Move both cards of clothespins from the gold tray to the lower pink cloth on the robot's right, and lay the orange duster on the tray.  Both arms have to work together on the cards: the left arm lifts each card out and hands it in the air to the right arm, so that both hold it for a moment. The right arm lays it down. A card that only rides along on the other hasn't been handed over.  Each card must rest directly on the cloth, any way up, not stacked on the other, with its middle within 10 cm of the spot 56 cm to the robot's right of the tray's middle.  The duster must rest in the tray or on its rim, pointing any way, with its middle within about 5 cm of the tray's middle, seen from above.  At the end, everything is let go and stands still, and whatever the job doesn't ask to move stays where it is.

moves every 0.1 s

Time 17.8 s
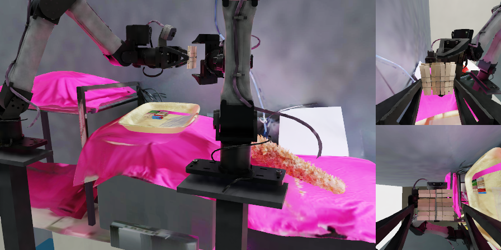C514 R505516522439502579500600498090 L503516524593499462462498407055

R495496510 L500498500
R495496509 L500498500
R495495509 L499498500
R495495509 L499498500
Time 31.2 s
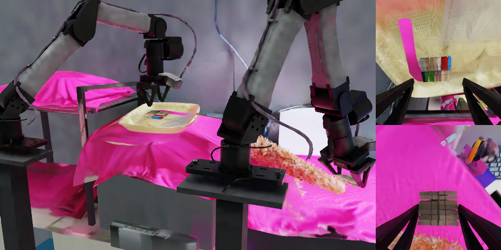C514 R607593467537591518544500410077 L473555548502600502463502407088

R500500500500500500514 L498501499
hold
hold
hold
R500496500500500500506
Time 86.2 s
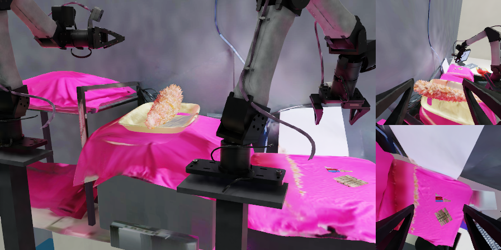C514 R602559492503592539600499494089 L446501549600499505505498400088

R494493502503500502500
R495496501
R495500500
R496501499
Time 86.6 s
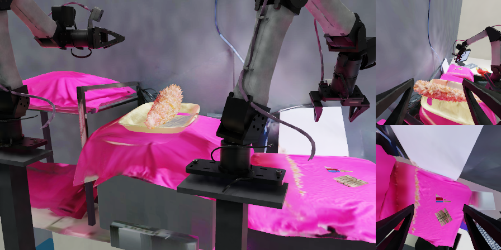C514 R602558493503591541600499494089 L446501549600499505505498400088

R496501499
R496501499
R496501499
R496501500
R497501499
R497501499
R497501499
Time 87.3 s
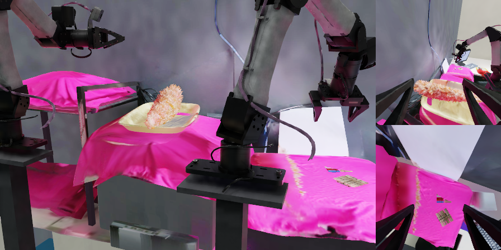C514 R601558493502591541600500494089 L446501549600499505505498400088

R498501499
R498501499
R498501499
R498501499
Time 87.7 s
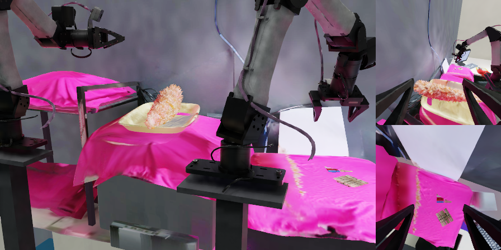C514 R601558493502591541600500494089 L446501549600499505505498400088

R498502499
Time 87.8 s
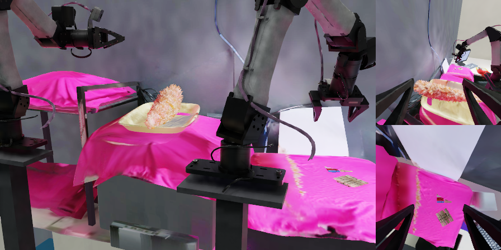C514 R601558493502591541600500494089 L446501549600499505505498400088

done
